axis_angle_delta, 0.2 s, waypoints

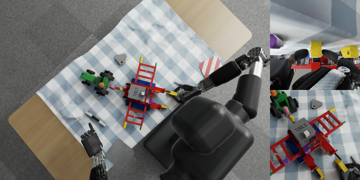R 201 -113 19, 69 47 -55, -56 83 0, 25, tips 17 26 145, -1 77 139, -2 40 81, -17 39 79, -33 39 78. L 382 325 144, 64 -29 -71, 56 -45 69, 42, tips 6 20 147, 21 85 138, 14 40 79, 28 40 75, 44 41 72. Camera 292 112 1104, 7 -7 -99, -70 -72 0

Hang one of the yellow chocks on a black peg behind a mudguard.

right position: -0.1 -0.1 1.1; rotation: -0.21 0.95 0.25 0.1; gripper: 3.3; thumb: 0.0 0.0 0.0; index: 0.0 0.0 0.0; middle: 0.0 0.0 0.0
left position: 0.0 0.0 0.0; rotation: 0.35 0.91 0.24 0.1; gripper: 4.8; thumb: 0.0 0.1 0.0; index: 0.0 0.0 0.0
